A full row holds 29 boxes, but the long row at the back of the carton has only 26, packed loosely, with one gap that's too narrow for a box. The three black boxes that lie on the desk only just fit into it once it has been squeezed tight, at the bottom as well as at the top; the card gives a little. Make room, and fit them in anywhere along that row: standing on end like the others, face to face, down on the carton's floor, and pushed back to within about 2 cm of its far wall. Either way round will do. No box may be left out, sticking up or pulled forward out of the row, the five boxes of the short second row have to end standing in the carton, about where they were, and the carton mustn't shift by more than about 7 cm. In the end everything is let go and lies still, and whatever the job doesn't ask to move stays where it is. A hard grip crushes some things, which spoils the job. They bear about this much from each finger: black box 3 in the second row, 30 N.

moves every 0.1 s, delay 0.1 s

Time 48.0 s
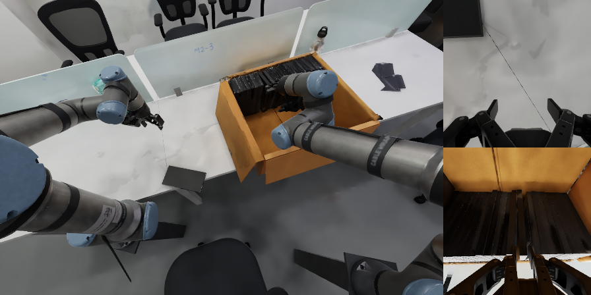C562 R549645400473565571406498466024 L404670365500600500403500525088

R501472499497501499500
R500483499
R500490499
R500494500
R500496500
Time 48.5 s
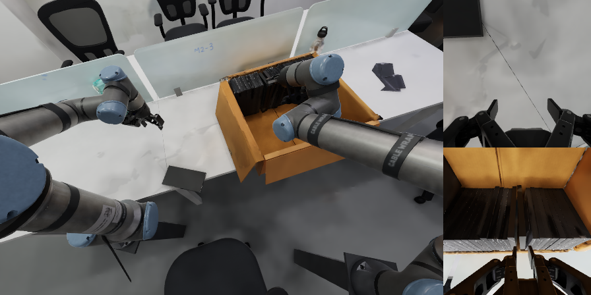C562 R549637400475567570405499468024 L404670365500600500403500525088

R500498500
hold
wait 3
R494484500
R488468499
R470459490500501503526
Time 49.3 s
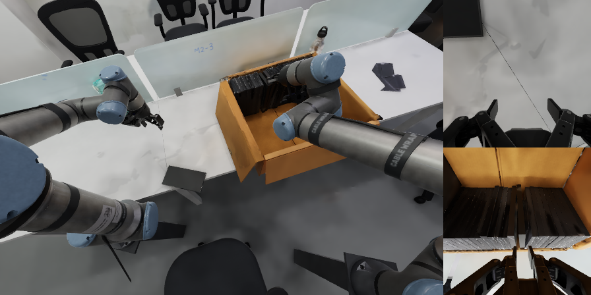C562 R548635400475567570405498468024 L404670365500600500403500525088

R453456481499502505526
R431463464497503512526
R415471450495505517526
R405479440494506521515
R400485433494506523500
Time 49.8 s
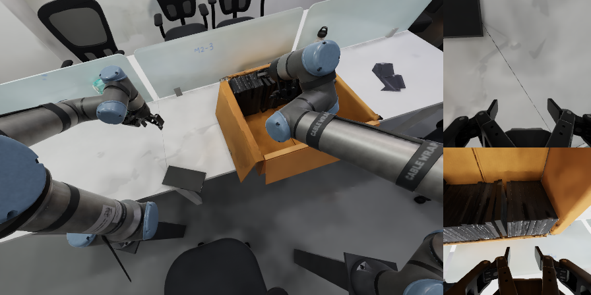C562 R533624393471566569405490470049 L404670365500600500403500525088

R399490430493506524500
R399492429494506524500
R403498428494506525500
R407503427494506525500
R415512425494507526500
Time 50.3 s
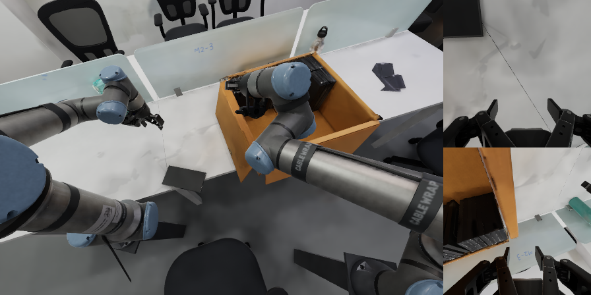C562 R503621372459562567409465478050 L404670365500600500403500525088

R421519424495507527500
R430530422495507528500
R436540421496507528500
R446551419496507529500
R453559418497507530500
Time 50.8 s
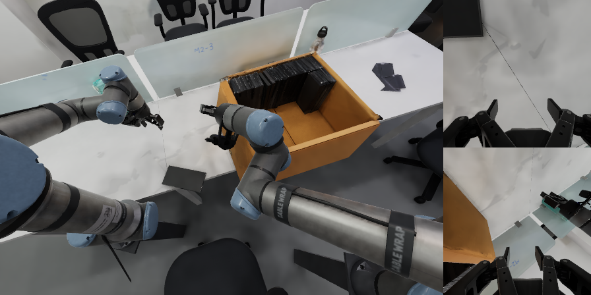C562 R480626350448552568422439486050 L404670365500600500403500525088

R461568416498508531500
R467575415498508531500
R472579414498508531500
R475582413499508532500
R477583413499508532500
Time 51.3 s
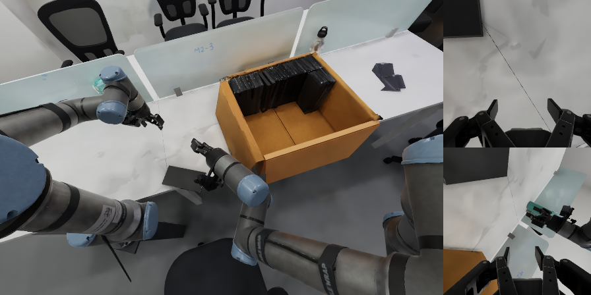C562 R467646325439535571444417493050 L404670365500600500403500525088

R478584413499508532500
R478585413499508532500
R479585413499509532500
R480585417498508531500
R481586421498508531500
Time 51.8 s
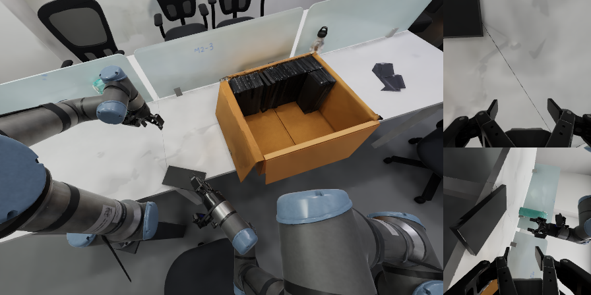C562 R460670299437515577474403497050 L404670365500600500403500525088

R489576446499507525500
R495566471499505519500
R503549500499503511500
R508535522499502506500
R511522534
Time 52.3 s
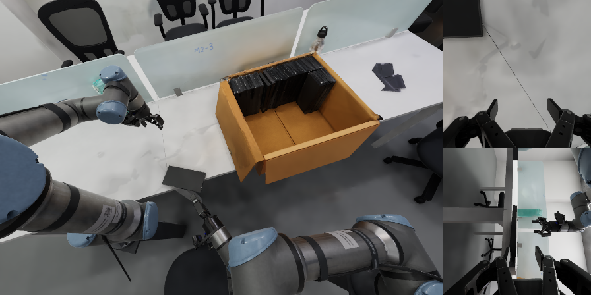C562 R456690285441501580498400500050 L404670365500600500403500525088

R512513542
R509508533
R507505523
R504503513
R502503506
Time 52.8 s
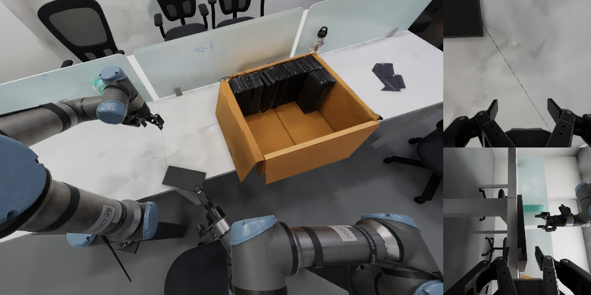C562 R459694295441500581500400500050 L404670365500600500403500525088

R501502503
R501502501
R501502500
R501502500
hold
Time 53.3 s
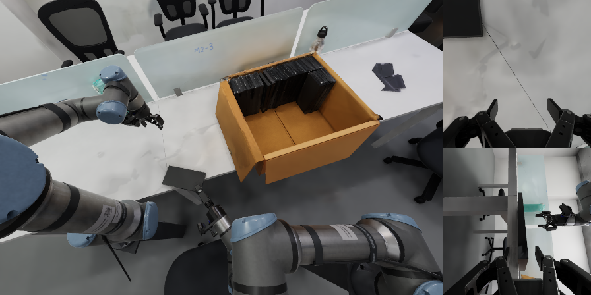C562 R459694296441500581500400500050 L404670365500600500403500525088

hold
hold
hold
hold
R500499500500500500460
R500499500500500500460
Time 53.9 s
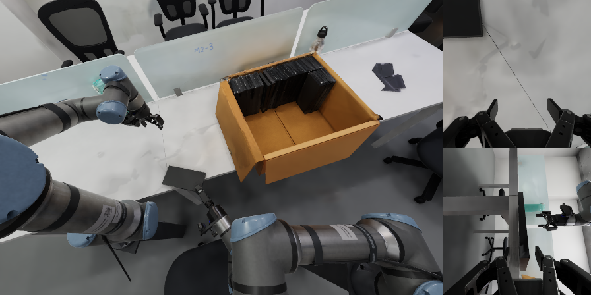C562 R459695296441500581500400500050 L404670365500600500403500525088

R499499500500500500460
hold
R499499500500500500461
R499499500500500500475
R499499500500500500486
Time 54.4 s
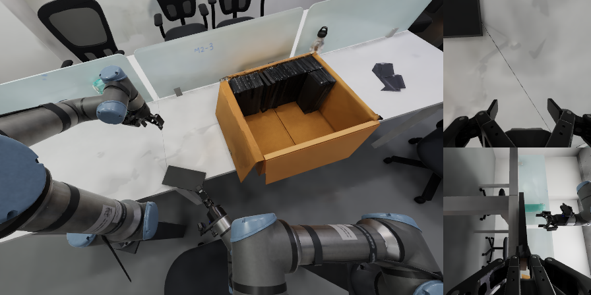C562 R459695296441500581499400500013 L404670365500600500403500525088

R499499500500500500488
R500499500500500501488
R500499500500500501488
hold
hold
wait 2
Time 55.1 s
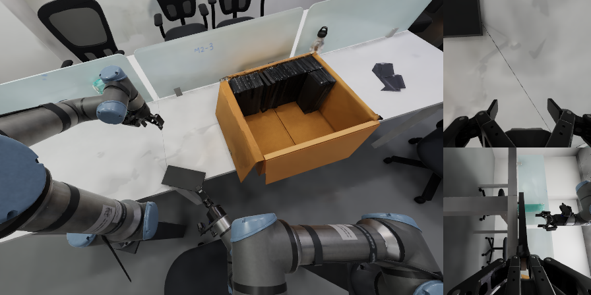C562 R459694296441500581500400500011 L404670365500600500403500525088

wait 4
R501487500
R501472501500500499490
R507451508501499495490
R512432515501498492490
R520417525501496487490
R527407532501495484490
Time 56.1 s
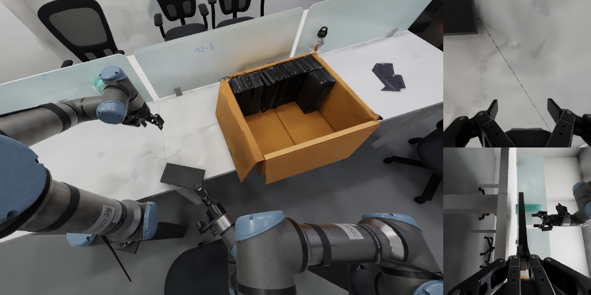C562 R460685298441502580497400500011 L404670365500600500403500525088

R532401537500495481490
R535398540500495480490
R537397541500495479490
R538397541500494479490
R539397541500494479490
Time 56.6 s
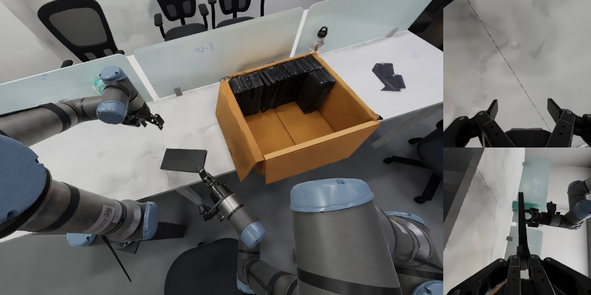C562 R468656309438513577478402498011 L404670365500600500403500525088

R540396541500494478490
R541396542501494478490
R541396542501494478490
R545400544501493477490
R547404545501492476490
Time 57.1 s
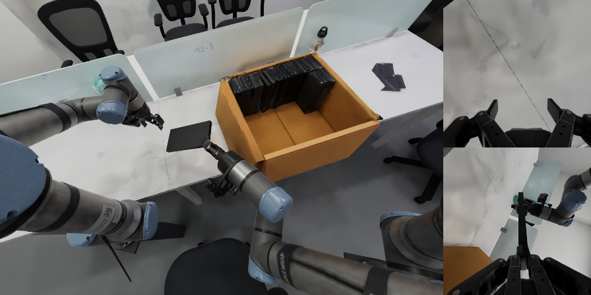C562 R479625322438527574456410496011 L404670365500600500403500525088

R552414546501491474490
R556423547502490472490
R561436548502489470490
R565447549503488468490
R571461551503486466490
